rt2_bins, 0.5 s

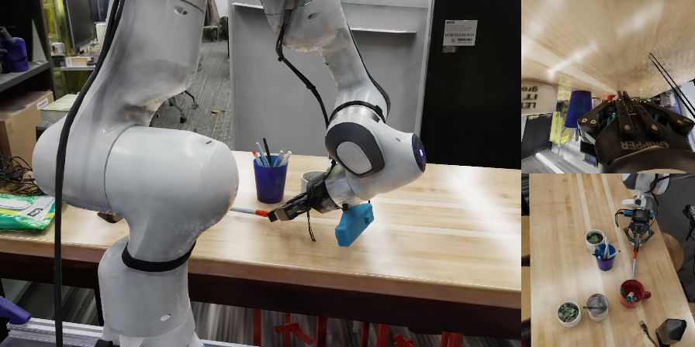R 436 -113 30, 30 77 -57, -92 39 3, 9. Camera -527 -234 529, 91 14 -38, 16 -99 0

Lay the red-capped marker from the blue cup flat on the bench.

0 128 128 128 128 128 129 255
